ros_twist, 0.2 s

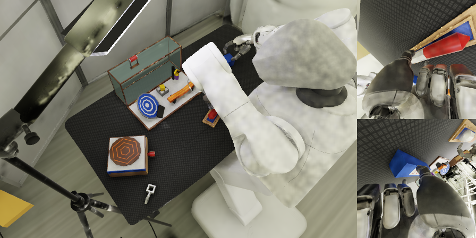R 533 -308 63, 9 53 -84, -98 20 2, 50, tips -46 -68 202, -42 -125 201, -18 -77 99, 1 -78 93, 19 -85 82. L 351 -47 43, -19 -26 -95, 91 33 -27, 46, tips -52 71 199, -50 126 200, -21 74 101, -1 77 95, 18 83 84. Camera -48 557 1043, 40 -33 -86, -64 -76 0

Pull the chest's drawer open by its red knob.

right_twist: {linear: {x: 0.000, y: 0.000, z: 0.000}, angular: {x: 0.00, y: 0.00, z: 0.00}}
right_gripper: {position: 0.052}
right_thumb: {thumb_x: 0.000, thumb_y: 0.000, thumb_z: 0.000}
right_index: {index_x: 0.000, index_y: 0.000, index_z: 0.000}
right_middle: {middle_x: 0.000, middle_y: 0.000, middle_z: 0.000}
right_ring: {ring_x: 0.000, ring_y: 0.000, ring_z: 0.000}
right_little: {little_x: 0.000, little_y: 0.000, little_z: 0.000}
left_twist: {linear: {x: 0.017, y: 0.006, z: 0.085}, angular: {x: 0.00, y: 0.00, z: 0.00}}
left_gripper: {position: 0.048}
left_thumb: {thumb_x: 0.000, thumb_y: 0.000, thumb_z: 0.000}
left_index: {index_x: 0.000, index_y: 0.000, index_z: 0.000}
left_middle: {middle_x: 0.000, middle_y: 0.000, middle_z: 0.000}
left_ring: {ring_x: 0.000, ring_y: 0.000, ring_z: 0.000}
left_little: {little_x: 0.000, little_y: 0.000, little_z: 0.000}
